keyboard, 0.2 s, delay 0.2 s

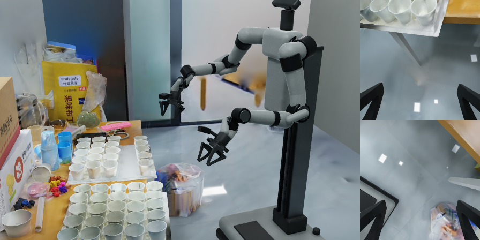R -58 720 2041, -26 91 -34, -80 -1 60, 84. L 98 709 1465, -64 64 -42, -35 24 90, 87. Base. Camera 832, 0 34 94, 100 0 0

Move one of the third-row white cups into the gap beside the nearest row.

R> x1 B 10 2 0.0
